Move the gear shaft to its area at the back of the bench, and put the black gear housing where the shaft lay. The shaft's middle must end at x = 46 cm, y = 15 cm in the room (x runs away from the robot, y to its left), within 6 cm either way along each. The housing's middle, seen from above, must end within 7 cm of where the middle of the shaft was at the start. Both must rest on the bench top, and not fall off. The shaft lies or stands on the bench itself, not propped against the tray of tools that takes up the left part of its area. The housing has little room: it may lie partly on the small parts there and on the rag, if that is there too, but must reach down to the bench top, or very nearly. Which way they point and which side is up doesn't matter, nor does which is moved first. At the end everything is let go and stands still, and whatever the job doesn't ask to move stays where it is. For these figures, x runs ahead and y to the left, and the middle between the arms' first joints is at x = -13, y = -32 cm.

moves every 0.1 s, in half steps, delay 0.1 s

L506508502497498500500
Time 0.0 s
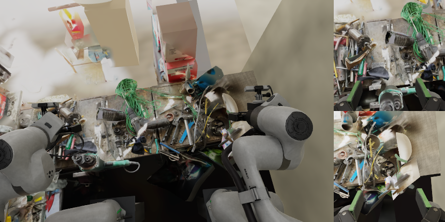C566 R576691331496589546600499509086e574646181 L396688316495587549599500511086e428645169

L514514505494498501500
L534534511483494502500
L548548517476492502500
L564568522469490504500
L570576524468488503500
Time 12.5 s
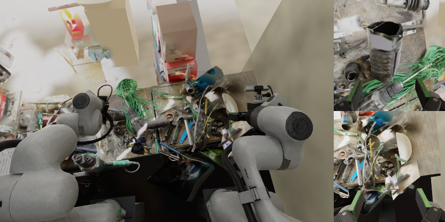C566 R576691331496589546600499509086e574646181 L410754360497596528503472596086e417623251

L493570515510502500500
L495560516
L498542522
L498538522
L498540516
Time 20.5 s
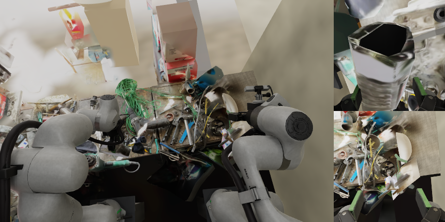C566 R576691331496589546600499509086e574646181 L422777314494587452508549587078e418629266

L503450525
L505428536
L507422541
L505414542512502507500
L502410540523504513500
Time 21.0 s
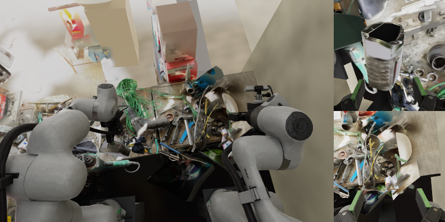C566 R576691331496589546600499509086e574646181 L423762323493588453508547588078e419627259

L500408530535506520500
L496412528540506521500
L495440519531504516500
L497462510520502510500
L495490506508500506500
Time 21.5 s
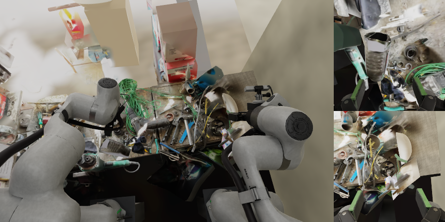C566 R576691331496589546600499509086e574646181 L423740331479596480507522597078e422621239

L498498503
hold
hold
hold
hold
hold
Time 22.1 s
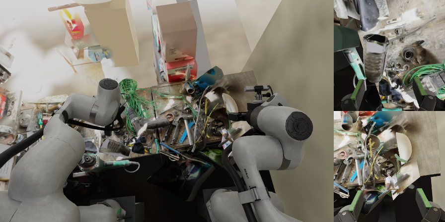C566 R576691331496589546600499509086e574646181 L423740331477596482507520598078e422620238

hold
hold
hold
hold
hold
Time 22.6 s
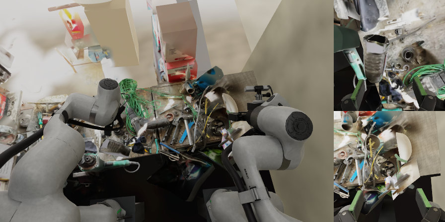C566 R576691331496589546600499509086e574646181 L423740331477596482507520598078e422620238

hold
hold
hold
hold
hold
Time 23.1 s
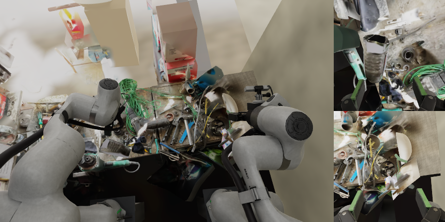C566 R576691331496589546600499509086e574646181 L423740331477596482507520598078e422620238

done
